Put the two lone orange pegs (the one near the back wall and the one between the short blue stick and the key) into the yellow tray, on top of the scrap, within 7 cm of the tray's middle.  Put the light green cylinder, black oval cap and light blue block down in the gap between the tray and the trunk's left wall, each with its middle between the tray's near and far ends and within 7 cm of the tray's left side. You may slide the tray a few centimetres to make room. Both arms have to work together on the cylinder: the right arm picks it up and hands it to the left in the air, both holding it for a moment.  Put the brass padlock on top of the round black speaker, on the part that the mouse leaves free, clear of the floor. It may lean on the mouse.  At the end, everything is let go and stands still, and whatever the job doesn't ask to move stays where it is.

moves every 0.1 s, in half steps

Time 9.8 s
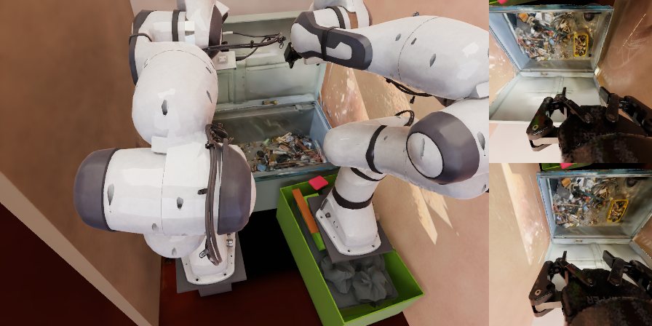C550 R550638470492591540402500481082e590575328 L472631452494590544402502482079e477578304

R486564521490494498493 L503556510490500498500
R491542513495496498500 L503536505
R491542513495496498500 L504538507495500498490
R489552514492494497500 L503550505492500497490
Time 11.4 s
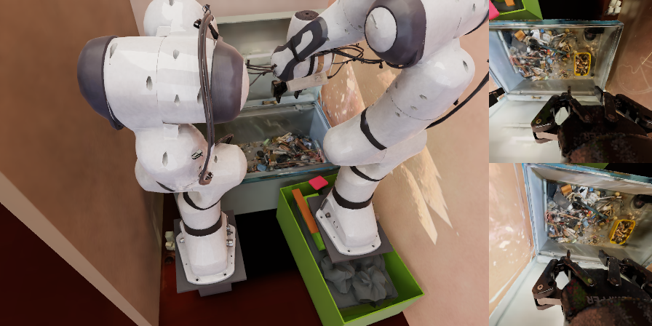C550 R542680481495598518405501468070e579554375 L472669457497598522402501482059e475559334

R488574520489494497500 L500568509488500499500
R493548522495496498500 L500542513493500499500
R496538518494496496500 L500536509495500498490
R492548515493496495500 L500548504491500500490
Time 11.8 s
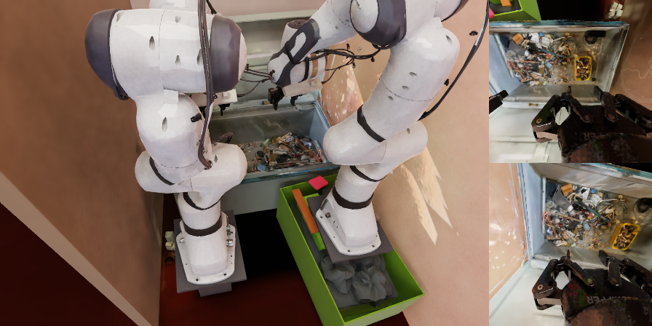C550 R540693484497599511407501464070e576555393 L473681458498599514402501482053e475555349

R489574522489496497500 L500570509488500499492
R493550522493496499500 L500542513493500499500
R496538518495496498493 L498536510493500499500
R493546517493494495493 L498546505491500500500
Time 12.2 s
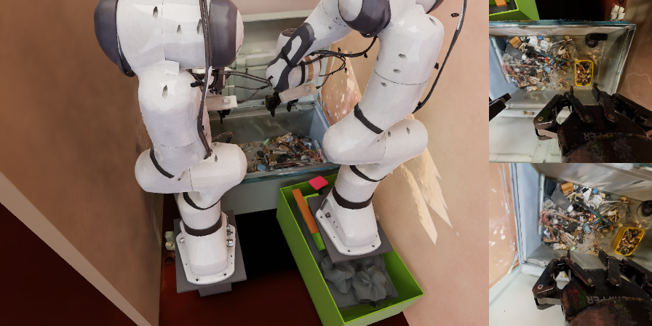C550 R538704488498600505408501460066e575559408 L473691459499600507402501482049e473554363

R490572525489494497494 L499568507488500499500
R494550523492498497500 L499544512495500498500
R498540523503496501500 L500538509493500499490
R497546520509494504500 L498548505491500500490
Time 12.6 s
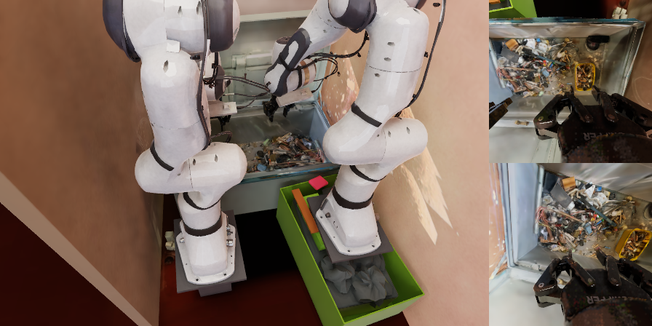C550 R537713492499600502409500458063e574564420 L473700461500600503402500482048e472555374

R493574526511494508500 L500568509488500499492
R499552521506496504500 L498544510495500498500
R497540524508496503500 L497536508495500498500
R496544527512496505500 L497546504493500499500
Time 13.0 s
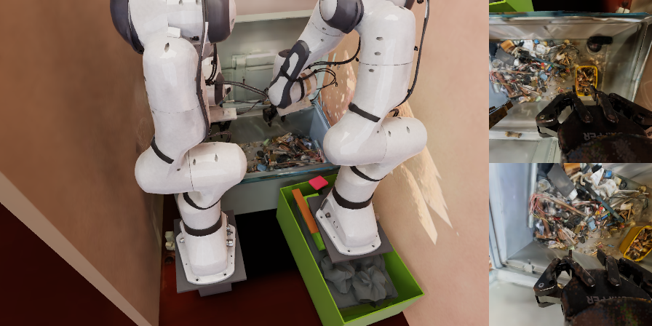C550 R536724496495600508411499454063e572570430 L473710462501600497402500482039e470558387

R498570530516494510500 L499570507491500500500
R500552522510496506500 L498546510
R499540525509496504493 L497538508497500499489
R498544530512494505493 L496546506496500500489
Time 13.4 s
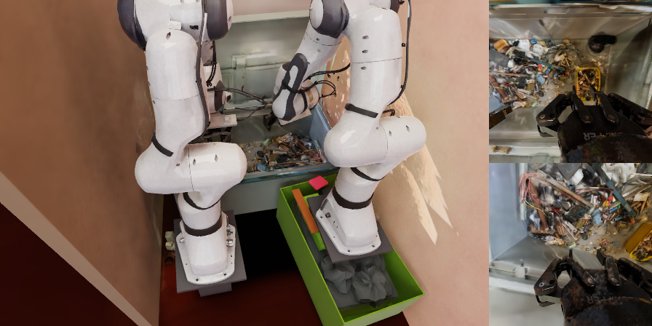C550 R535736502489598517413499451058e569580440 L473722463501600492402500482033e468564400

R499570534515494508495 L496570506493500499492
R500552522510496506500 L498548510
R498538526509496504500 L499538507
R498542530512494505500 L496544505497500499500
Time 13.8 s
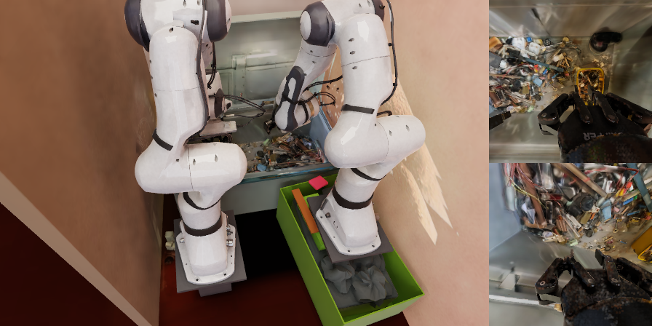C550 R535746508484596524415499448055e566591448 L473733464502599489402500482029e467571410

R502570535515494508500 L496570505495498498500
R500554522510496506500 L496548509
R497540524509496504500 L497538508498500501491
R491540527508496503500 L497540504498502501491
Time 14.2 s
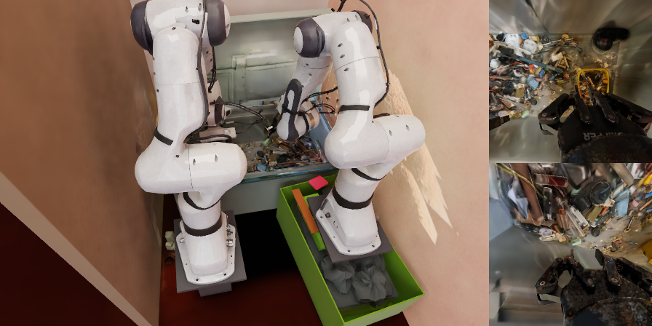C550 R535756513479593531417499445055e564604455 L472743465503599486402500481023e466578419

R494560528509496504500 L497558504496500500493
R496552522509496504500 L496548506
R497532520 L496530506
R496524513 L497524504498500501500
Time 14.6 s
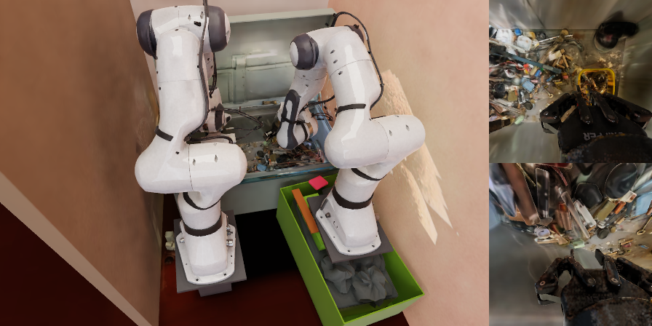C550 R534766517476591535418500443055e563615458 L472751465503599484402500481020e466586425

R495526512 L496528502
R496524509 L497524504
R496518506 L499516503
R496516506 L498512501497500499500
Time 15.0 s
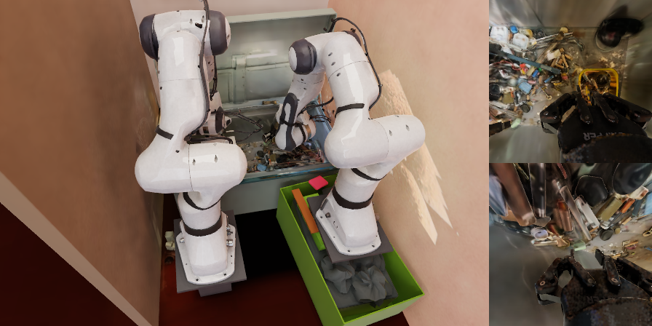C550 R533770519476591535418500443055e563619459 L472755466503599484402500481020e466589428

R498514505 L498514501
R499516507 L496516502
R498516505 L500516500
R497510504 L501510502
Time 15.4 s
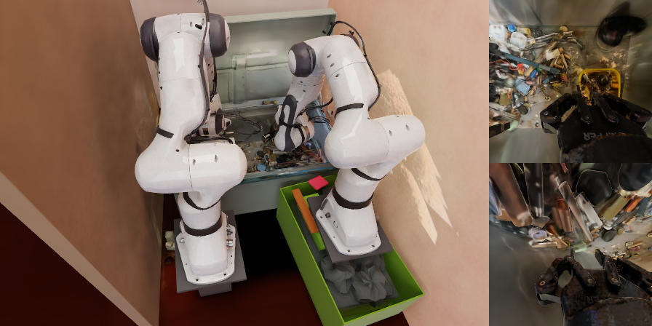C550 R532772520476591535418500443055e562622460 L471758466503598482402500480020e465591429

R501506502 L501504502
R503502501e511498503
hold
hold
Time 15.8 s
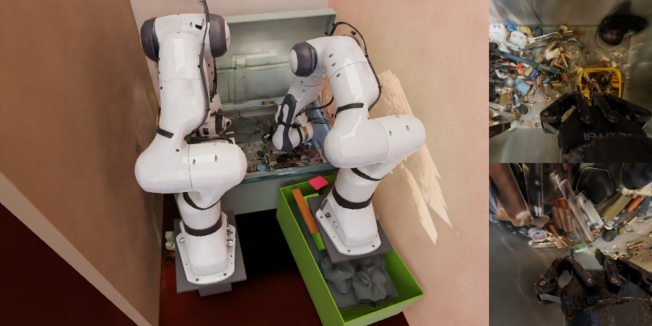C550 R532773520476591535418500443055e564622460 L471758466503598483402500481020e465592430

hold
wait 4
R496514505498504501500 L501518497
R491524509498508501500 L502534495
R490522512500508500500 L501534497
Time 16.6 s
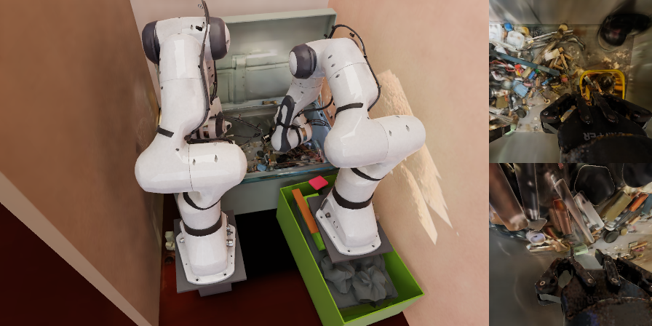C550 R531776521477591535416499446055e563625460 L472763465504598482402500481020e465595431

R492520511 L498526501
R494518510 L497516504
R496520509 L499520503
R496514506 L499516503
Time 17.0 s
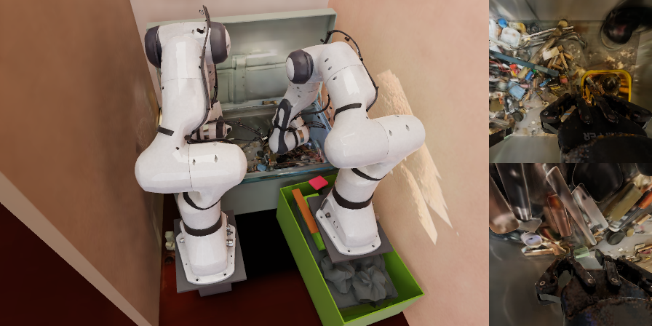C550 R530779522478591535415500447055e562629460 L472767465504598482402500481020e465599433

R495510507 L498512501
R495510507 L496512502
R495512507 L498514501
R496510505 L499512503
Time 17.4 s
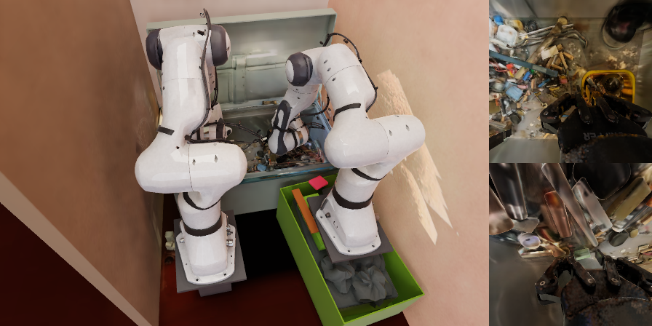C550 R530781523478591535415500447055e561631461 L472769465504598482402500481020e465601434

R496508505 L499508503
R497506504500500500460 L496504502501500502480
R500504504500500500460 L496504502501500502480
R500502504500500500460 L498500501501500502483
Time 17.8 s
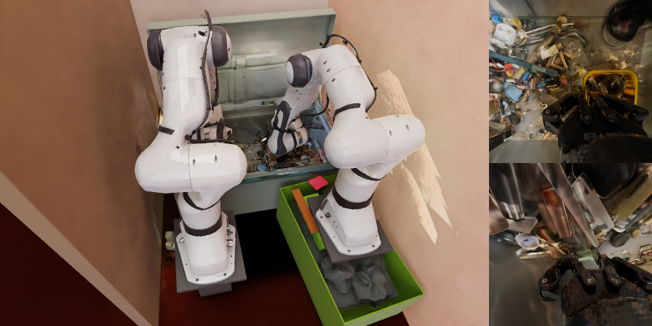C550 R530782523478591535415500447041e561632461 L472770465503598482402500481010e465602435

R499500503500500500460 L498500501500500500490
R498500501500500500461 L498500501500500500490
R498500501500500500461 L498500501500500500490
R498500501500500500461
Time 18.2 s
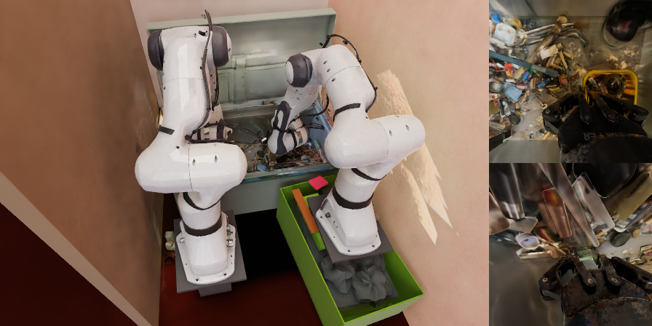C550 R530782524478591535415500447040e561631461 L472770465503598482402500481010e466602435

hold
R499488498 L501500502
R501476497 L504500503
R503462496 L508500503
R504460494 L511500503
R505460493 L513500504
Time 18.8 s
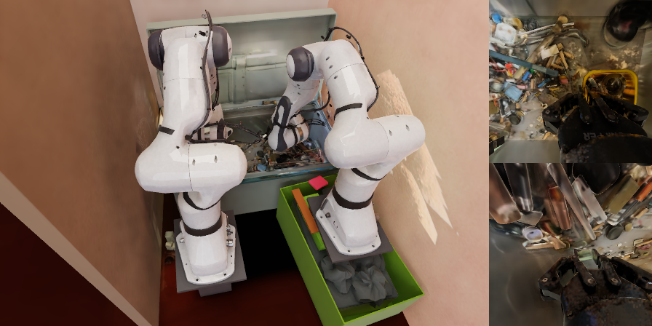C550 R530776523478591535415500447040e561626460 L472770465503598482402500481010e466602435

R504462491 L513500504
R504474495 L510500502
R504478494 L507500501
R504480495 L507500501
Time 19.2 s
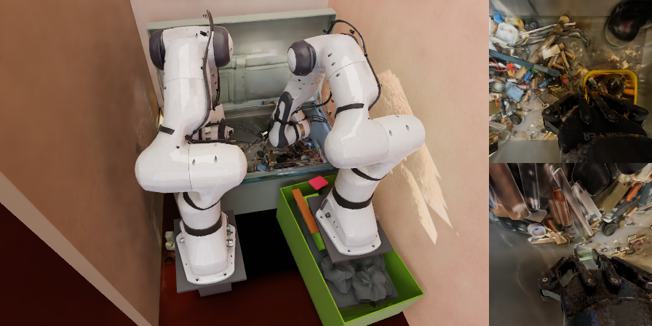C550 R530771522478591535415500447039e562620459 L473770465503598482402500481010e467602435

R503474496 L507500501
R503482496 L507500501
R502488495 L505500502500500500514
R503488496 L503500501500500500509
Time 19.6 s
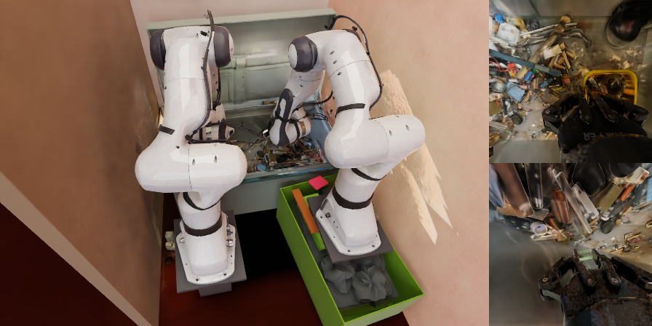C550 R531767522478591535415500447039e562617459 L475770466503598482402500481014e467602435

R501482497 L500500500500500500509
R503482496 L495502498
R503486496 L493502499
R503492496 L493500499
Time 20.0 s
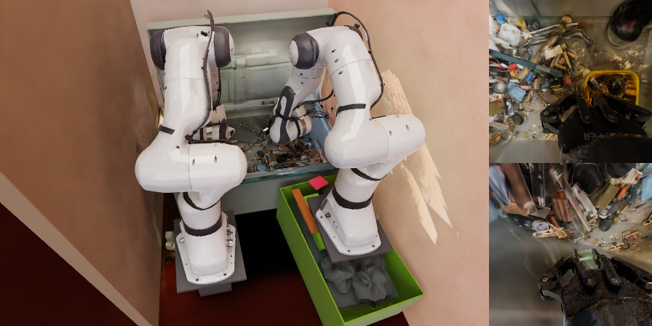C550 R531764522478591535415500447039e562614458 L475770465503598482402500481018e467602435

L494498501
L494498501
L494498501
L493498499
L495500498
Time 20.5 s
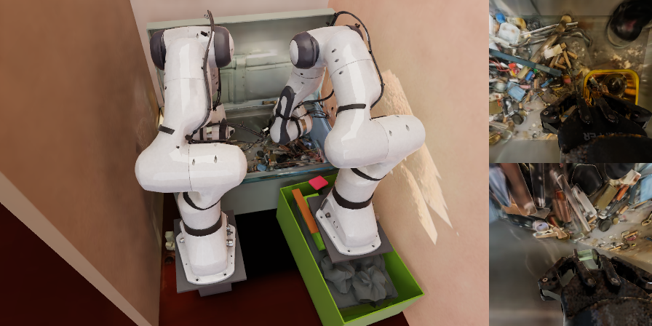C550 R531764521478591535415500447039e563614458 L475770466503598482402500481018e467602435

L495498498
L496498497
L496498497
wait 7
R494476492496508500490 L500470500
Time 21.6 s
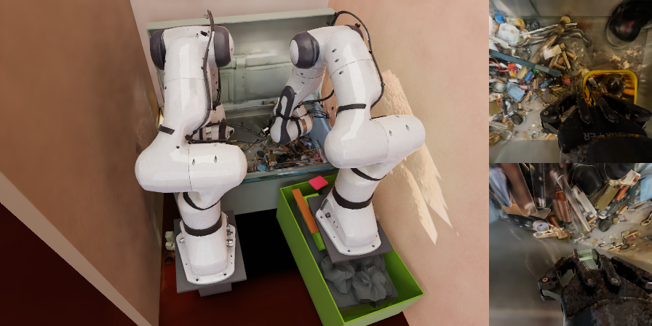C550 R531764521478591535415500447039e563614458 L474770465503598482402500481018e467602435

R488452481491514500490 L500438500
R478416466483522497490 L502400499499498498500
R475402459480530497490 L505386497499496498500
R475394455479530497490 L510384493499490494508
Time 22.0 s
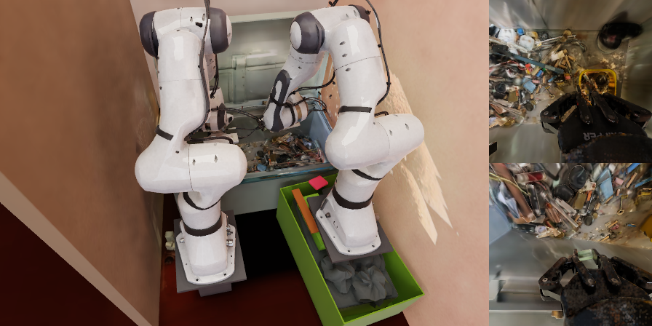C550 R526746515484595528407495464039e560594448 L475749466504598483402500478019e466584424

R475398455478530500490 L515386490498484492508
R480400456477532503490 L518388491499482489506
R478398457478532505490 L517388494502482490500
R472398454476530506490 L519386493505484488506
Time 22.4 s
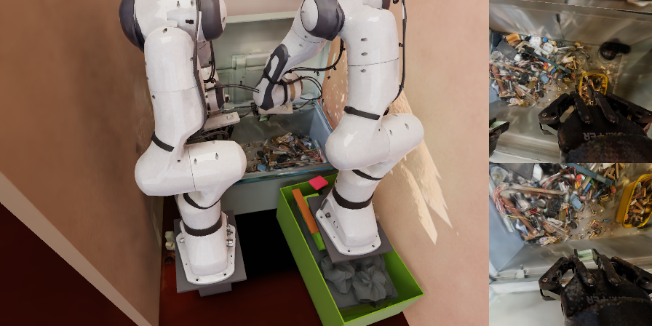C550 R522727507487598518402489486039e563576434 L477728465512598484406506467027e465570408

R472402454477528507490 L518386491507484487506
R473404455475528508490 L516386492512484485505
R472406454476528510490 L519386493517484485500
R470406455474528511490 L519388493520484483506
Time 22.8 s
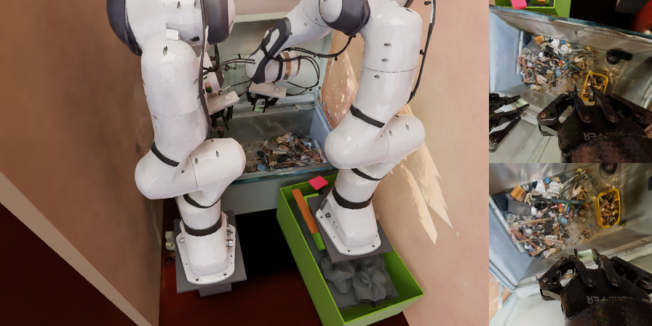C550 R517706498484599504402483510039e568564419 L480704464523597495412518457033e470558384

R471406456475526513490 L521388492521484480506
R472410458473524514490 L518392495524486477505
R470410459473526514490 L517396494528486477500
R470414459473524514490 L517406494528488477506
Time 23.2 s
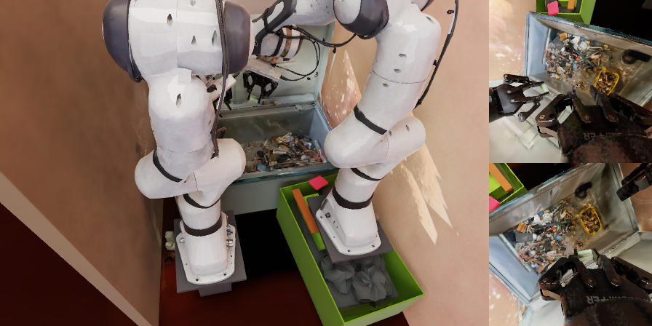C550 R510684488473596489409479536039e572558405 L484678463539590518423543453040e478555355

R469416457473522514490 L516414492527490477506
R470418459472522516490 L513420495528490477505
R469416462471522517490 L514422497530490476500
R471420461471520517490 L515428495530492476500
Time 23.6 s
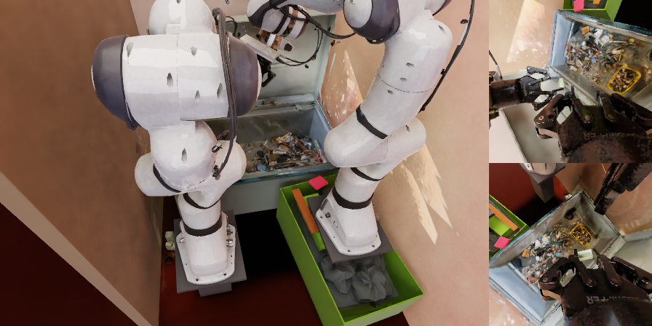C550 R505669481462590477418479554039e575556398 L487662463550578537434562458045e480559336

R471422461471520517490 L512432496528492477500
R472424463471520517490 L510436497528492477500
R472424463471518517490 L513440498530494476500
R475434468474514515490 L516450501529494474500
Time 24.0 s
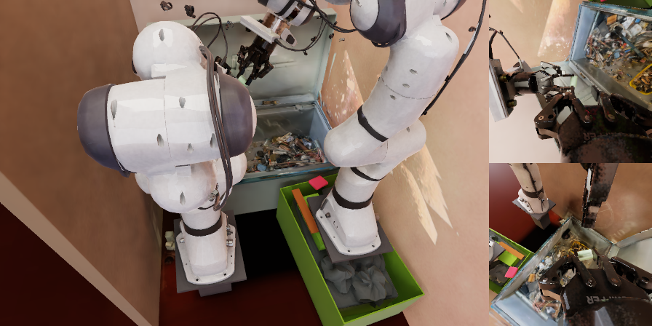C550 R500651472446577465431485571039e577555392 L490646462560556557451582472045e477565321

R477444473478512514490 L517460507529494474500
R486470485488506506490 L526484520518496486500e487494509
R494488496 L530500527505498497500e495480534
R496498500 L526506529
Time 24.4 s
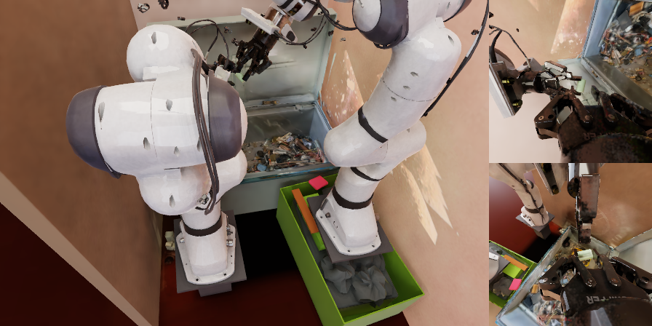C550 R498646469442572461435488575039e578555391 L495643466564544563459589480045e475565320

R496498500 L517506525
R496498500 L513512516
R496498500 L513512516
R496498500 L510506515
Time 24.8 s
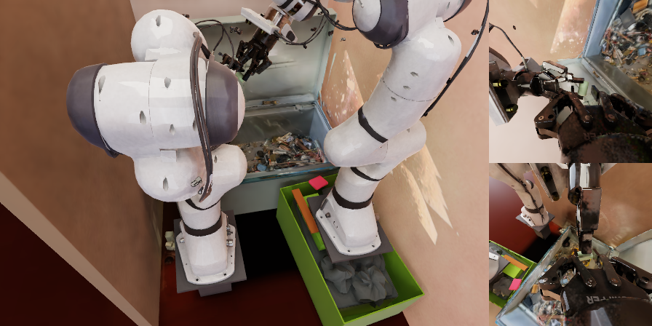C550 R498646469442572461435488575039e578555391 L498645469564544563459589480045e474562326

L508506512
L507508510
L508508512
L506504512
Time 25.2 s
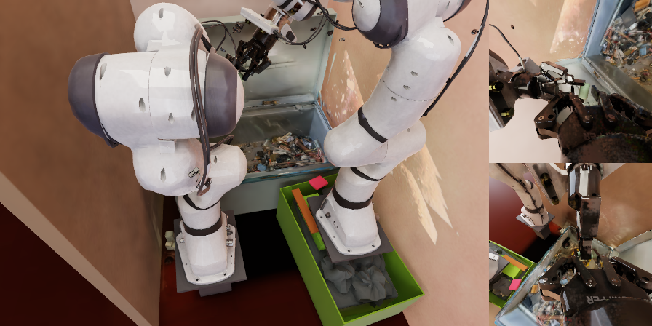C550 R497646469442572461435488575039e578555391 L500646470564544563459589480045e474561329

L505504509
L503504505500500500460
L502504504500500500460
L502502504500500500460
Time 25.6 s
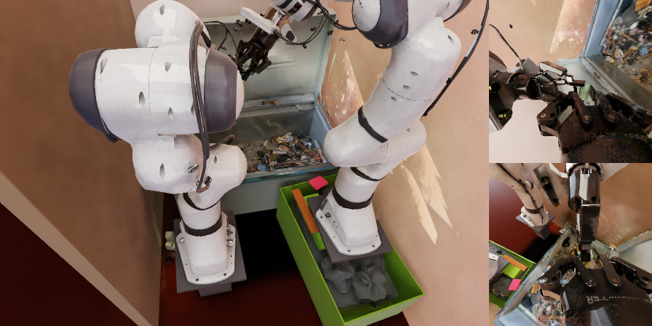C550 R497646469442572461435487575039e578555391 L500647471563544564458589480030e474560330

L502498504500500500467
L505496504499500498474
L505496504499500498474
L505496504499500498474
L505494504
L505494504
L505494504
L505494504
L505494504
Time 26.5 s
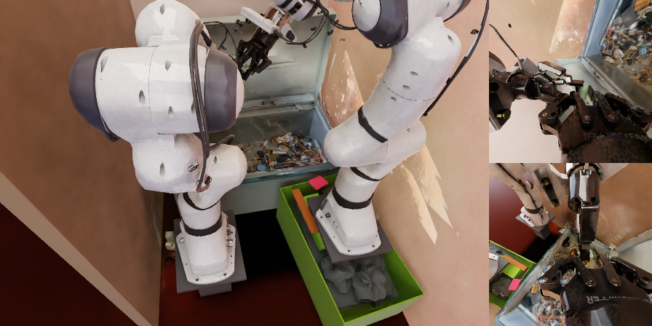C550 R498646469442572461435487575039e578555391 L500647471563544564458589480026e474560331

L504496503
L504496503
R499502498500500500517 L504496503
R499502498500500500517 L504496503
R499502498500500500517 L504496503
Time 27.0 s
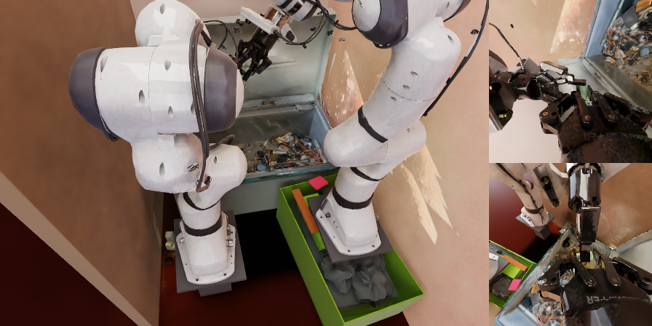C550 R497646469442571461434488575049e578555391 L501646472564543563459589480022e474560331

R503498501501500502511 L498500501500500500478
R519478515 L496506497500500500478
R533460521 L497502499501500502478
R551450521504496495500
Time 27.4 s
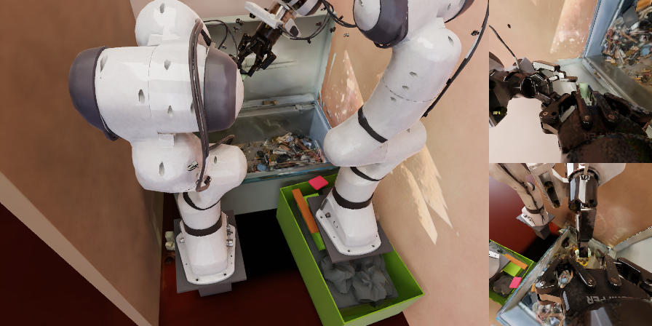C550 R500642471441571462435486575056e578555391 L501646472564544563459589480022e473560331

R558456513508492494500
R562470498518486491500 L483522502491498500490
R567480491525480487500 L469542505482496500490
R560488485525482487500 L459558507476496501490
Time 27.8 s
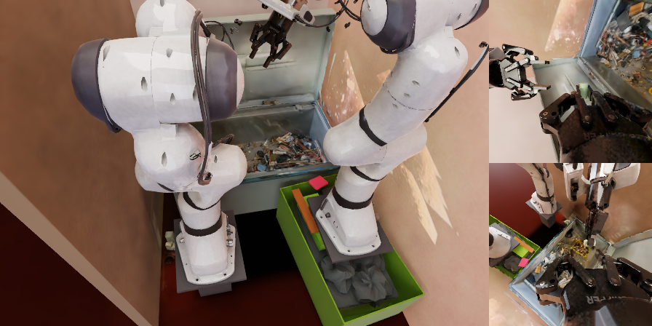C550 R513636472450579465427482565056e580554384 L497651472562548562459587473022e474559334

R550490488520484490500 L460556509476496501490
R547494492518486491500 L459556507475496504490
R546492492518488491500 L459556507476494506490
R544490489518488491500 L459556507478494505490
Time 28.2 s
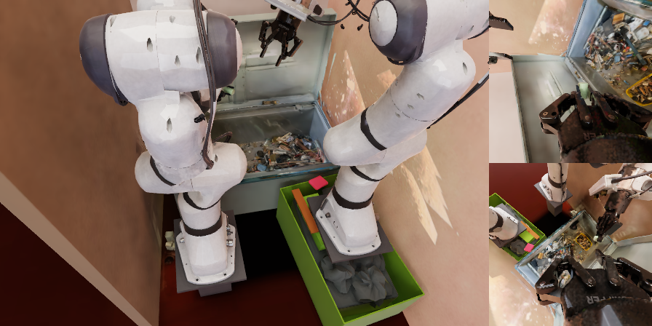C550 R523633470460587473418478552056e582554375 L488664474558561554459579455022e473555348

R546492490518488491500 L459560507479494506490
R531496495511492495500 L470538506485496505490
R531494495511492495500 L471538506485494505490
R538494494514488493500 L466548504481492507490
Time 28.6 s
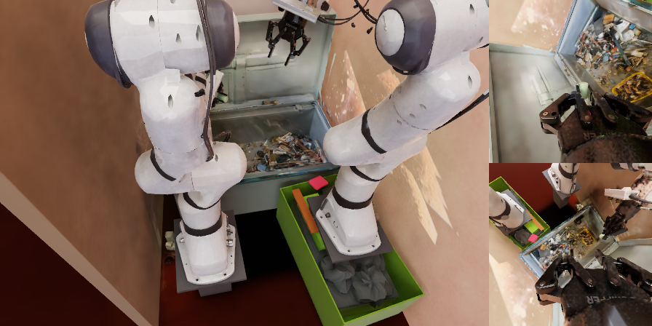C550 R530632469466591478413478543056e583555368 L481674475553570548459571443022e472554358

R546488492518488491500 L458566506478494509490
R532492493512492494500 L473542509485496505490
R531496495512492494500 L471540506488494508490
R538496496516488492500 L465550502486492512490
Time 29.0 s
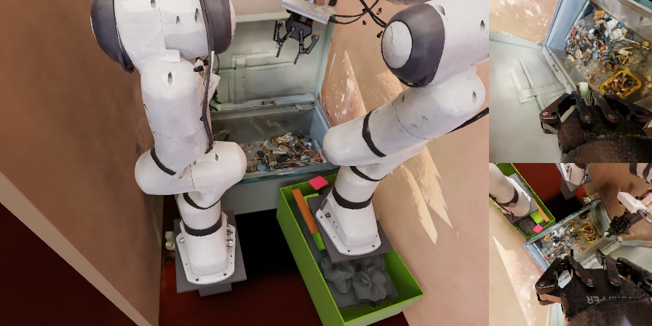C550 R536630468472595485408478534056e584557362 L475684476547578542458561433022e470554369

R545490491518488491500 L460566505482492514490
R531492491512492494500 L471544508487494509490
R531496495512492494500 L472540507488492508490
R538496496517488494500 L468548503486490512490
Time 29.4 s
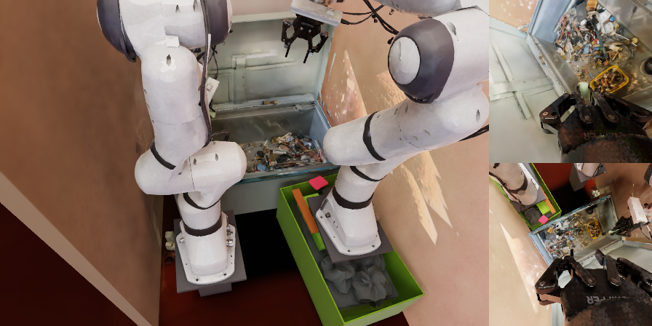C550 R543629466478597493405480524056e586559354 L468695477538585536458551425022e469556379

R546490490519488493500 L460566505482490514490
R533492490512492494500 L472544507488494511490
R529494496511492495500 L472540507490492512490
R536494500514488493500 L468548503488488513490
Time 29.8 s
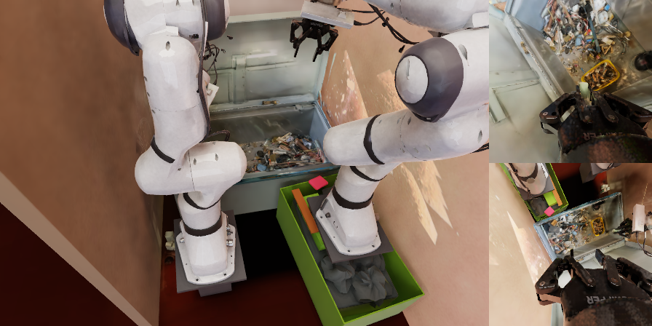C550 R549627465482598500403482516056e587562347 L463703478530590531459542419022e467559388

R547490492518488491500 L462568506486488516490
R533494490512492494500 L473544509490492512490
R530494494513492495500 L472540507490492512490
R539494498516488492500 L468546503489488514490
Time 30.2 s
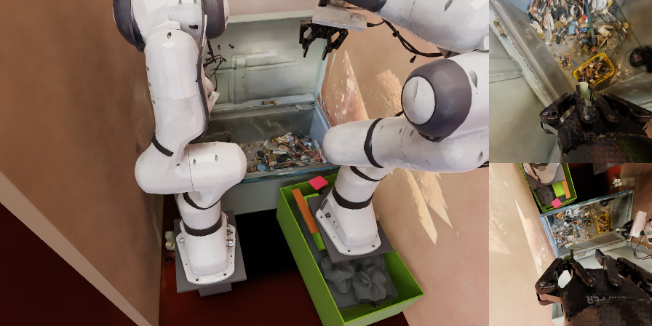C550 R556626464486599509401485506056e589566340 L457714479520595525462531413022e466564399

R549490491521486492500 L460568505487486518490
R529494490512492494500 L477542507492492511490
R529496494511492495500 L474536506494490510490
R537492497514488493500 L463544503491484513490
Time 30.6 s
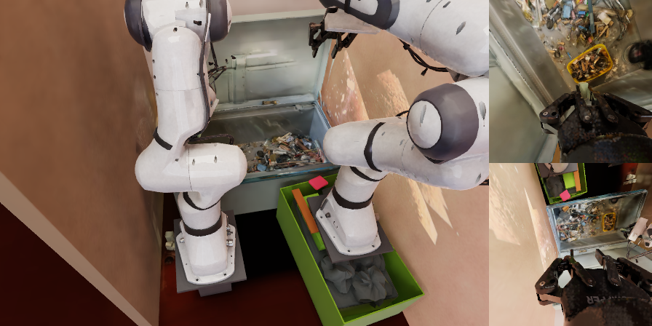C550 R564624462490598519401491494056e591573331 L450726480507598519469521407022e468571411

R549488491521486492500 L462568504488484520490
R546490485521488492500 L465568511490484521490
R541494493518488491500 L463558510491482518490
R538494496514488493500 L462556504490484516490
